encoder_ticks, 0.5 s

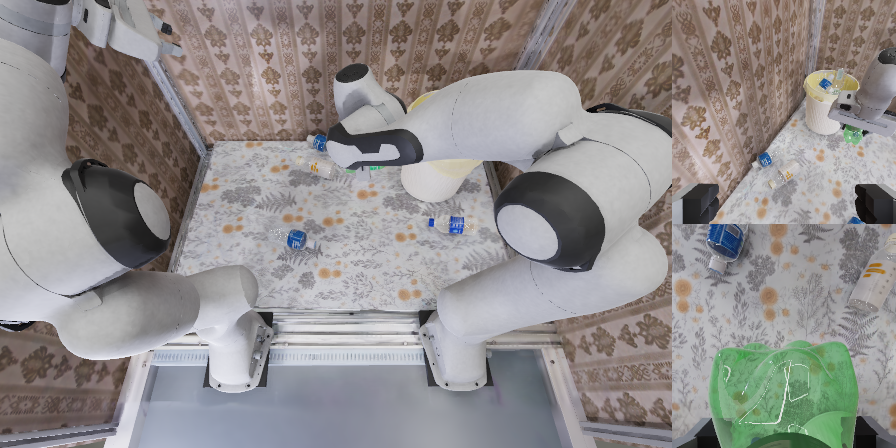R joints 13 -6 20 -134 -6 126 -11, 414 -51 286, 4 -12 -99, 100 5 4, 59. L joints 17 -20 5 -112 -47 95 133, 478 355 600, 34 -66 -66, -89 -46 1, 77. Camera -169 6 952, 49 2 -87, 0 -100 -3
2200,1980,2276,528,1977,3484,1926,59,2246,1824,2106,776,1516,3132,3561,77

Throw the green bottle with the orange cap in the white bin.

2140,1955,2193,706,1926,3279,1678,54,2246,1824,2106,776,1516,3132,3561,78
